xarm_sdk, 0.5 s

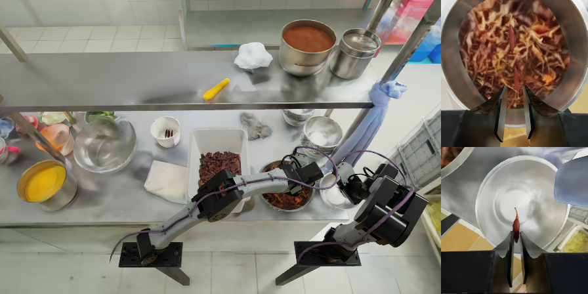R 223 -427 121, 50 19 -84, 62 -76 20, 9. L 249 -198 124, 51 -18 -84, -34 -94 -1, 23. Camera -171 48 1087, 54 1 -84, 0 -100 -2
right.set_servo_cartesian([222.7, -426.6, 120.9, 166.8, -30.2, 45.6])
right.set_gripper_position(84)
left.set_servo_cartesian([248.7, -198.3, 124.0, -179.2, -32.6, -20.6])
left.set_gripper_position(225)

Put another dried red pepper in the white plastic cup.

right.set_servo_cartesian([222.6, -426.4, 120.9, 166.9, -30.1, 45.6])
right.set_gripper_position(61)
left.set_servo_cartesian([246.0, -197.3, 120.4, -179.5, -31.4, -20.8])
left.set_gripper_position(231)
